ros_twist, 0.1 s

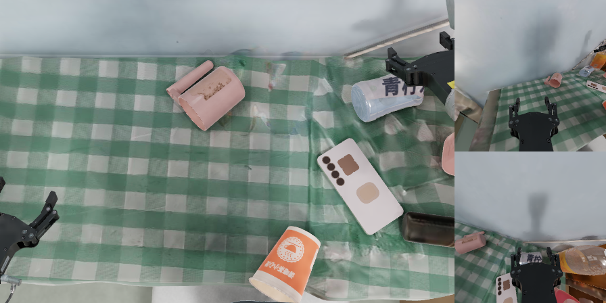R 462 -225 220, 79 15 -60, 27 -96 11, 70. L 256 335 202, 92 -26 -30, -28 -96 -1, 70. Camera 124 55 928, 26 0 -97, -1 -100 0

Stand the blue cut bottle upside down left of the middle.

right_twist: {linear: {x: -0.021, y: 0.018, z: -0.077}, angular: {x: -0.39, y: 0.22, z: 0.53}}
right_gripper: {position: 0.070}
left_twist: {linear: {x: 0.000, y: 0.000, z: 0.000}, angular: {x: 0.00, y: 0.00, z: 0.00}}
left_gripper: {position: 0.070}
